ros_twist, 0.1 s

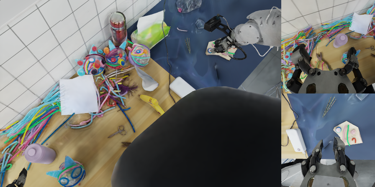R 341 -590 112, 38 8 -92, 0 -100 -9, 33. L 456 343 236, 77 -23 -59, -28 -96 1, 120. Camera 164 27 1016, 26 -24 -94, -68 -74 0

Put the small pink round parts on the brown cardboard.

finished: true
